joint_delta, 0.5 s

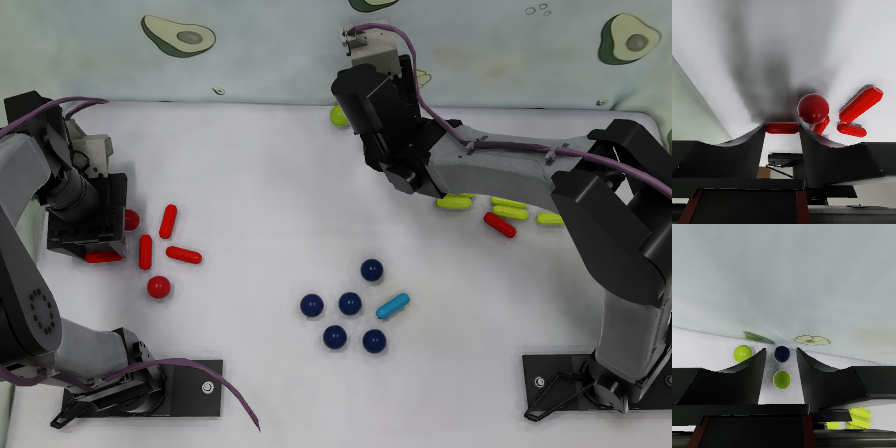R joints 47 115 69 10 40 11, 414 -22 69, 89 1 -45, 12 -97 21, 48. L joints 19 90 48 -47 0 14, 196 385 18, 1 0 -100, 8 -100 0, 52. Camera -52 54 819, 33 -1 -94, -1 -100 0

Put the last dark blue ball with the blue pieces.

R492544456594480494501 L496477547440498494518
